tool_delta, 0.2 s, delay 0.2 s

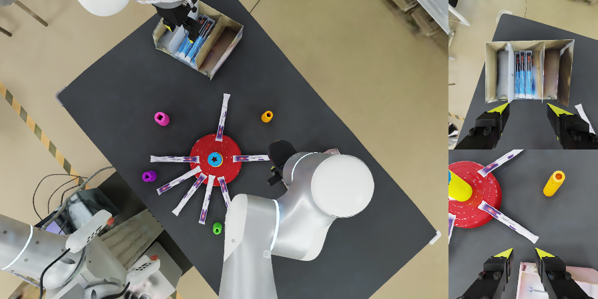R 172 763 -12, -5 100 7, 81 0 58, 34. L -118 692 365, 0 100 0, 86 0 -51, 59. Camera 845, 0 100 5, 100 0 0

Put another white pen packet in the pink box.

R517492507504503466501 L500500500500500500501
